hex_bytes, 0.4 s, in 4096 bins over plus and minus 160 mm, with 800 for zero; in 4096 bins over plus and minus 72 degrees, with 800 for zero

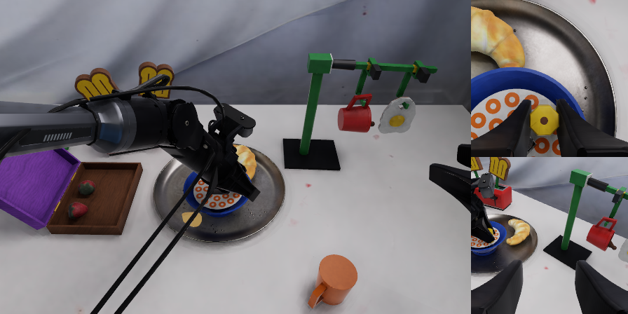R 242 250 250, -48 32 81, 84 -10 53, 41. L -6 425 390, 37 86 34, 68 0 -73, 19. Camera 497, -1 68 73, 100 1 0

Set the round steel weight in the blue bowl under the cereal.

8008008008008008009317CD7FF858800800800FFF
